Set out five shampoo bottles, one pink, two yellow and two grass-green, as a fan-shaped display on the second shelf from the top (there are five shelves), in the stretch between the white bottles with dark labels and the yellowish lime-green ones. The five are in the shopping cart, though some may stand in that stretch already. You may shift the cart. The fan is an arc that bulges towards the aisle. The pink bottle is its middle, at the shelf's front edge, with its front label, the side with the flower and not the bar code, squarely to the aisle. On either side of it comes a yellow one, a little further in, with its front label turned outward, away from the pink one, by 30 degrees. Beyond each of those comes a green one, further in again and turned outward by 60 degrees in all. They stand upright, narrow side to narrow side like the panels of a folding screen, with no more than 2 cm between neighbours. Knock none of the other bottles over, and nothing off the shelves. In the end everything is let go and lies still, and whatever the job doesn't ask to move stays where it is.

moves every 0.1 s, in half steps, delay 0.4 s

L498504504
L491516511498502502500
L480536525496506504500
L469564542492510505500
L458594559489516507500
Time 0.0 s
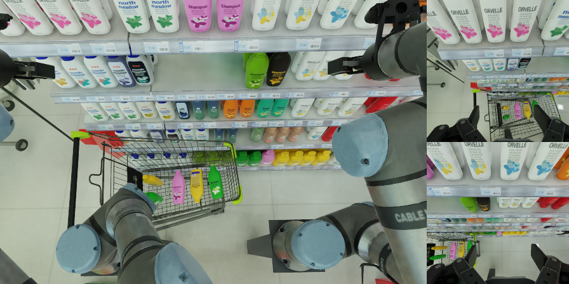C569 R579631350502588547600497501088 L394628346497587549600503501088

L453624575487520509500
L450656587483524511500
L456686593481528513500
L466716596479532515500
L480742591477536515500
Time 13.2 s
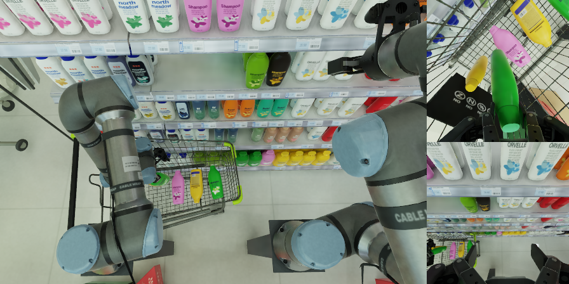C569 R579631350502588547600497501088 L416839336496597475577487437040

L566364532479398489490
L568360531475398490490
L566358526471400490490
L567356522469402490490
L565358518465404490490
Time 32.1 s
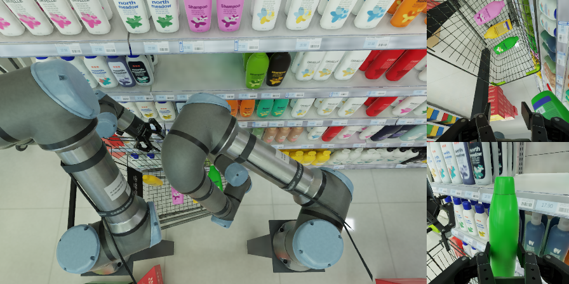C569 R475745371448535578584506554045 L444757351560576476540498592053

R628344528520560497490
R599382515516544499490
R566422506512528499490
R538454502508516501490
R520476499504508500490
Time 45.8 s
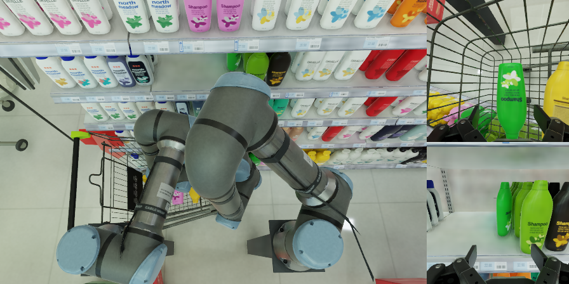C569 R514707382499521598600499501087 L495870341537592486408535482087

L502548500
L504548500498500494500
L504548500
L506548500
L506548500500500494500
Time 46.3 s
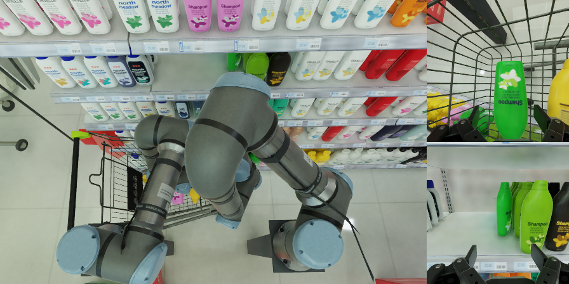C569 R514707382499521598600499501087 L495877341540591486409538483087

L506548500
L504540500
L508540499
L512540497
L514540495
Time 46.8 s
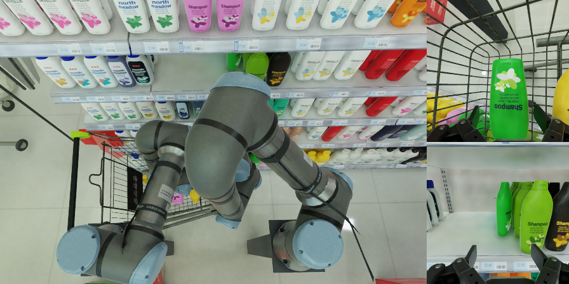C569 R514707382499521598600499501087 L496884341542589486410540483087

L518542493
L518538493
L514530495
L510520497
L506512498500500498460
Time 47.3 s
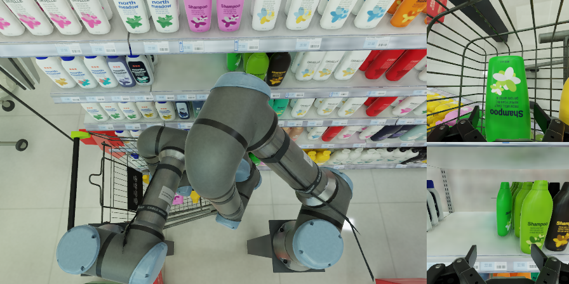C569 R514707382499521598600499501087 L498890341544589486411541483087

L502506498500500498460
L500502500500500498460
hold
L498500502500500500460
L498500500500500500460
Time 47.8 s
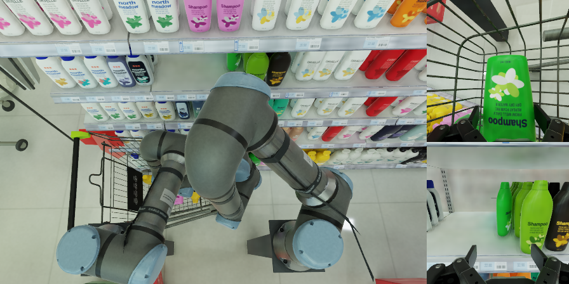C569 R514707382499521598600499501087 L500895340544589486411541483087

L498500500500500500460
hold
hold
hold
hold
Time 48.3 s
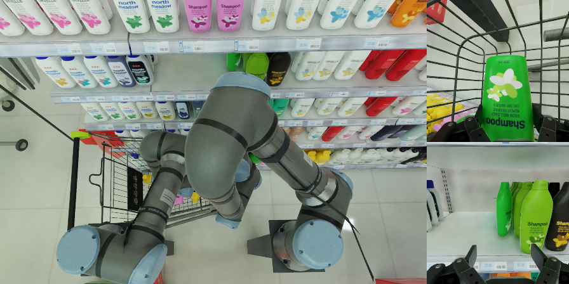C569 R514707382499521598600499501087 L500895340545588486411542483075

L498488500
L498476500
L496464500
L498452504
L497448508
L497446508
L497446508
L498446506
L498456506
L498456506
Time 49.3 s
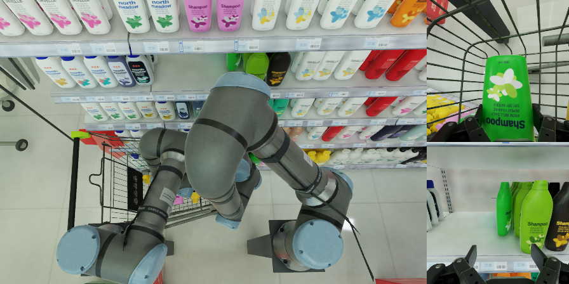C569 R514707382499521598600499501087 L500890339545588486411542483075

L498456506
L496452506
L496450506
L496446506
L498454506
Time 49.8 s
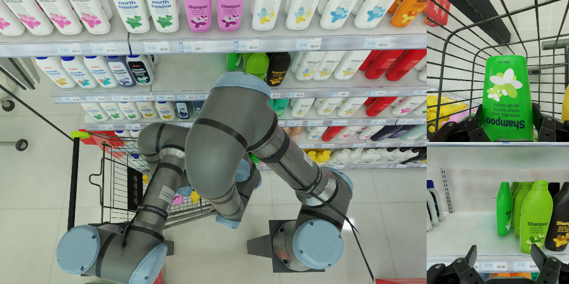C569 R514707382499521598600499501087 L499884339545588486411542483075

L498466506
L498476506
L498486506
L500490506
L500492506
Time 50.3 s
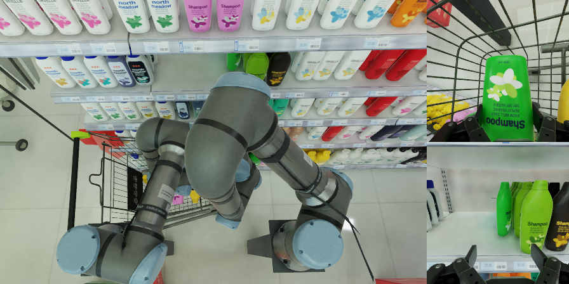C569 R514707382499521598600499501087 L499877339545588486411542483075

L499494508
L500494506
L500496506
hold
hold
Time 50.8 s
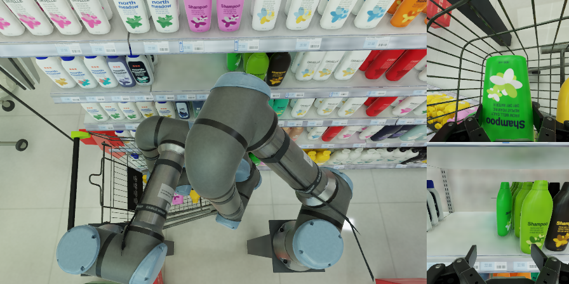C569 R514707382499521598600499501087 L499875339545588486411542483075

hold
hold
hold
R498512500495498514478 L500490500508502501490
R496524502490498527478 L500478502518504499490
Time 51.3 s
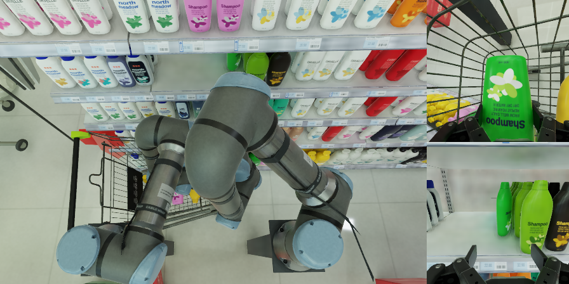C569 R514707382499521598600499501087 L499875340544589486411542483075

R496526502490498529478 L500474502520504499490
R494534500488498537490 L502466502524506500490
R492540499485496543489 L502460502526506500490
R494536500485498539500 L502464502522506499490
R494538498483498545500 L502462502524506500490
R492540497483498547500 L502460502524506500490
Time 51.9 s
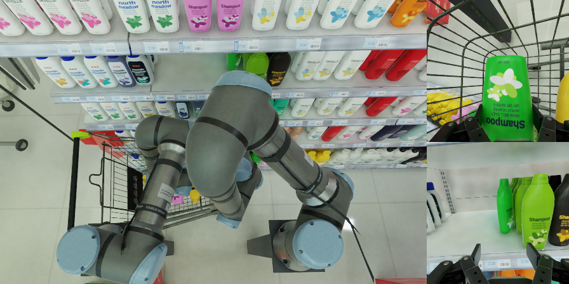C569 R513709382496524597600508502071 L498873340544589491411543486075

R494532496485498539500 L502468502520504499490
R494534494483498541500 L502464502520506499490
R494538494481500545500 L502462502522506499490
R496530494484500537500 L502468500516504499490
R495534492481500541500 L502464500518504499490
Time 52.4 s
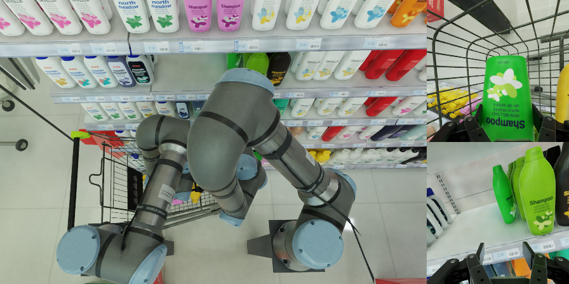C569 R512715382489530595596530502065 L498867341545590501411544494075

R495536490479502545500 L502462500518504499490
R495530490484502537500 L502468500516504499490
R495532488479502541500 L502466500518504499490
R493534486477502545500 L502462500518504499490
R495528488480502537500 L502468500514504499490
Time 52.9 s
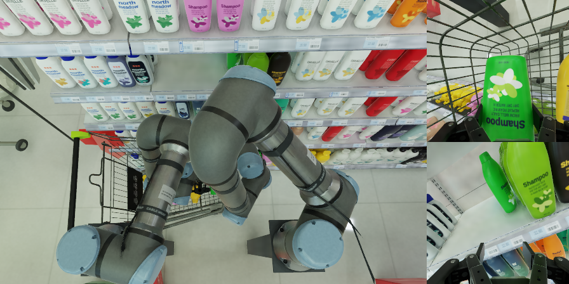C569 R511720381482535592587549499065 L498862341545589508411545500075

R495530484477504541500 L502464500516504499490
R495532482475504544500 L502462500516504499490
R497526484480504537500 L502468500514502499490
R495528482475504540500 L502466500516502499490
R495530480473504542500 L500462498516502499490
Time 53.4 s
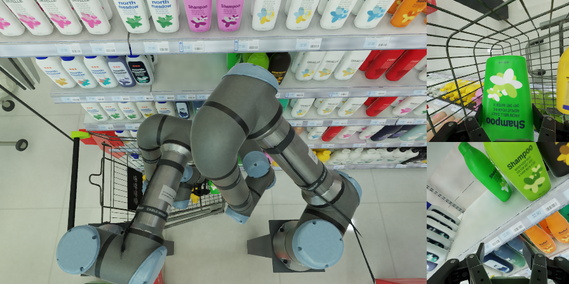C569 R510725380474540588574566492065 L499857341546588515411545506075

R495524482478504535500 L500468498514502499490
R495526480473506538500 L500464498514504499490
R496528476471506542500 L500462498516504499490
R497522480476506534500 L502468498512504501490
R496524476473506538500 L502466498514502501490
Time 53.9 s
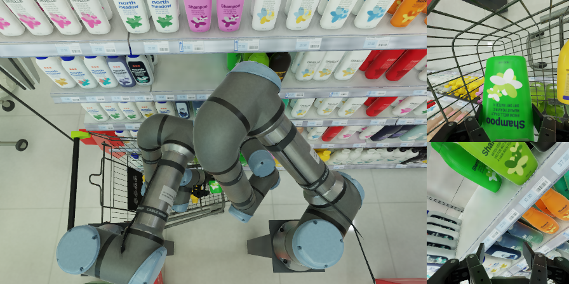C569 R509729377467544583559579481065 L499852341546586522411545511075

R496524472471508540500 L502462498514502501490
R497520478476506532500 L502468498512502499490
R498520476474506532500 L500468498512502499490
R496520476474506532500 L500468498512502499490
R487522485475508538500 L500462498514502499490
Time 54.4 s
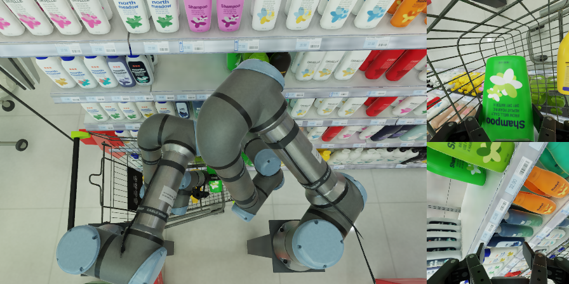C569 R508733374460548578541585469065 L498847341547584527412544515075

R480524495479510545500 L500458498516502499490
R478520501483510539500 L500462498514502499490
R474522506485512543500 L500462506516502499490
R471524508485512547500 L499464514518502497490
R478520507488510537500 L499472514514502499490
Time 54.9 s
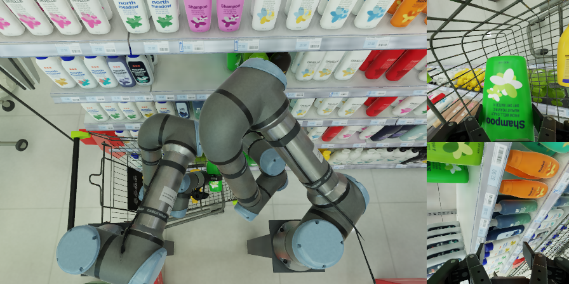C569 R507736371454550573524586456065 L498842341547582532412543519075

R476522506485510541500 L497472520516502497490
R476526506485512545500 L495470522518502497490
R480520505488510537500 L495476518514502497490
R480526505485510543500 L495474518516502497490
R480528503483510547500 L493472520516502497490
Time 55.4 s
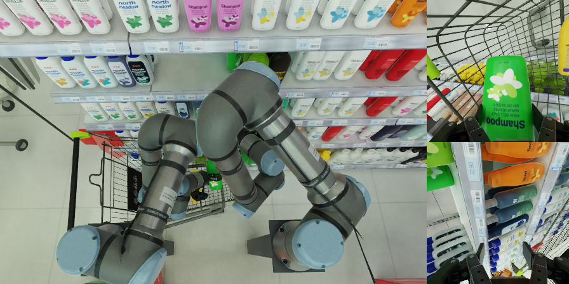C569 R504739371447545572502585448065 L498836342548579539412542523075

R486524501485506539500 L495478514514502497490
R486526499483506543500 L493474516516502497490
R486528497483506547500 L493472518518502497490
R490524497485506539500 L493478514514500499490
R490528493483506543500 L493474516516500499490
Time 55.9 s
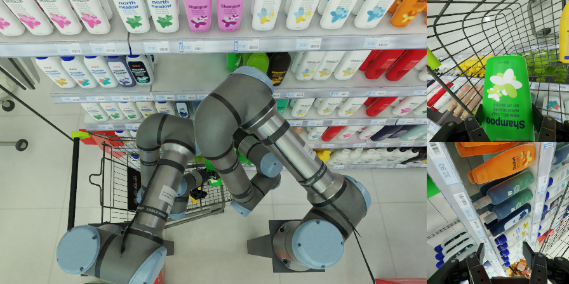C569 R500743372442538572481579442065 L498832346550574545413541528075

R491530491481506547500 L493470518518500499490
R495526492485504539500 L493476514514500499490
R495528488483504543500 L491472515516502499490
R497532484481502547500 L491470515518502497490
R499526486484502537500 L493476512514502499490
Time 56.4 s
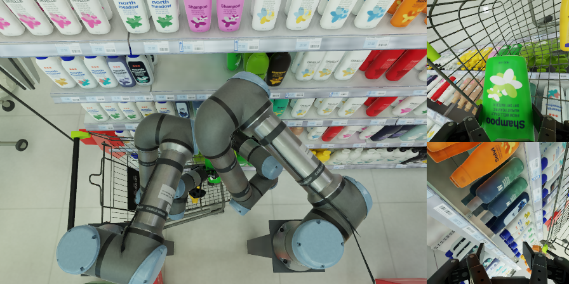C569 R498747372436530571461566436065 L497827349551569551414539532075

R501528482483500539500 L491472511516502499490
R503530480481500541500 L491468513518500499490
R503526482484500537500 L491472511516500499490
R505528478483498539500 L489468511518500499490
R508528474481498539500 L489466511520500499490
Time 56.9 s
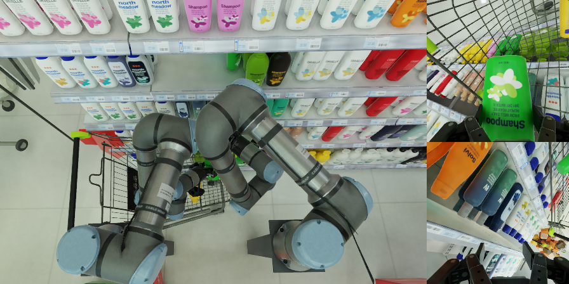C569 R497751370432522569448552432065 L496823352552564556414537536075

R510528473481498539500 L489464511520502499490
R512528471481496539500 L487462511522502499490
R514530469481496539500 L487460511524502500490
R514530467481496539500 L485458511524500500490
R512526471484496531500 L487464509520500499490
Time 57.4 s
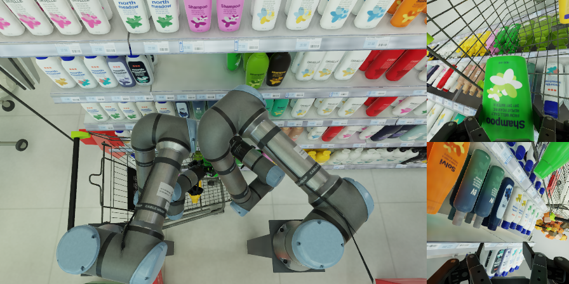C569 R498755367428514568439534428065 L494818354552559562415534539075

R512524471486496529500 L489466511520502499490
R514522471486496527500 L493468514518502499490
R512518477488496523500 L495468520520504499490
R509514481491496517500 L496466526520506499490
R507510486493498512500 L496468528520506499490
